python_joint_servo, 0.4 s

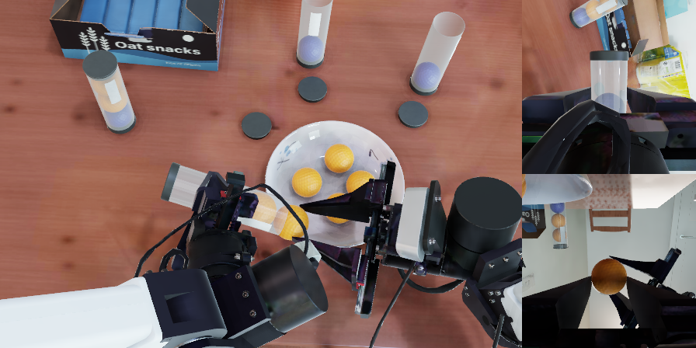R joints 23 94 21 58 -52 -13, 245 -40 121, 21 97 -14, -98 21 0, 36. L joints -69 92 55 -26 -62 51, 268 68 143, 89 16 -43, 45 -29 84, 41. Camera -3 6 741, 44 1 -90, 4 -100 1
right.servo_j([0.398, 1.643, 0.368, 1.019, -0.908, -0.224])
right.gripper.move(0.036)
left.servo_j([-1.198, 1.601, 0.955, -0.455, -1.087, 0.885])
left.gripper.move(0.041)

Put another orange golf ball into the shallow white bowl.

right.servo_j([0.382, 1.628, 0.360, 1.007, -0.924, -0.231])
right.gripper.move(0.000)
left.servo_j([-1.160, 1.541, 0.858, -0.315, -0.980, 0.851])
left.gripper.move(0.000)
